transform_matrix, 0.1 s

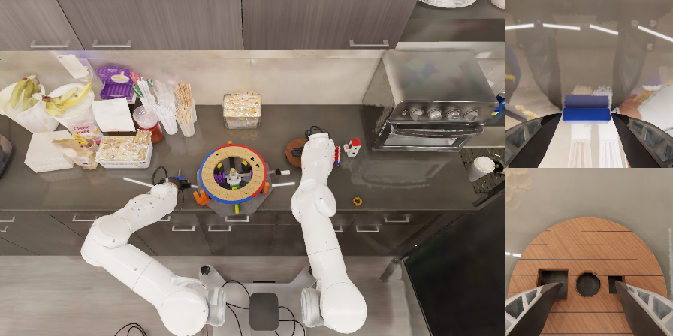R 697 -202 35, 50 8 -87, 15 -99 0, 55. L 566 369 10, 72 0 -70, -1 100 0, 55. Camera -111 26 1234, 51 1 -86, 1 -100 -1
right matrix: 0.855 0.152 0.495 0.697 0.133 -0.988 0.075 -0.202 0.501 0.001 -0.865 0.035; gripper: 0.055
left matrix: -0.699 -0.007 0.715 0.566 -0.007 1.000 0.003 0.369 -0.715 -0.003 -0.699 0.010; gripper: 0.055

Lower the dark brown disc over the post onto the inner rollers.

right matrix: 0.857 0.150 0.494 0.699 0.128 -0.989 0.078 -0.202 0.500 -0.004 -0.866 0.031; gripper: 0.056
left matrix: -0.700 -0.008 0.714 0.566 -0.009 1.000 0.002 0.369 -0.714 -0.005 -0.700 0.010
